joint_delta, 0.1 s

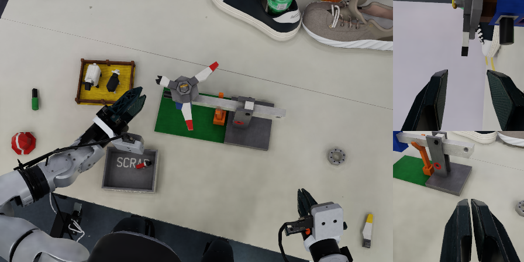R joints 52 -71 -37 -32 72 9 18, 247 -226 149, 83 43 -36, 45 -89 -1, 3. L joints -29 74 -52 -17 18 11 24, 355 139 154, 89 -46 3, 1 -5 -100, 39. Camera 79 -60 947, 28 8 -96, 27 -96 0

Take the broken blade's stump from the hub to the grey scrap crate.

R500500500500500500500499 L467486494531510476472499
